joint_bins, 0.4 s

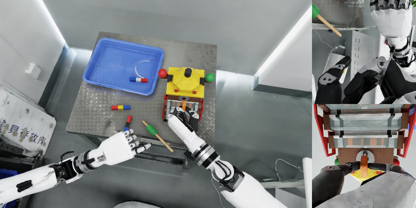R joints -57 -50 70 -114 116 1 7, 512 -82 142, 97 4 -22, -4 100 0, 11, tips -5 121 208, -5 149 201, -15 117 145, -33 120 143, -51 125 142. L joints -28 50 -51 -126 -57 5 21, 349 16 162, 11 -84 -53, 5 -53 84, 41, tips 86 95 177, 88 164 183, 74 120 126, 90 120 117, 107 125 111. Camera 220 -48 799, 40 9 -91, 21 -98 0

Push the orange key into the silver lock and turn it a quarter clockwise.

130 125 128 122 129 128 131 0 128 128 128 128 128 128 128 128 128 128 128 128 128 128 128 128 128 128 128 128 128 128 115 128 128 128 128 128 128 128 128 128 128 128 128 128 128 128
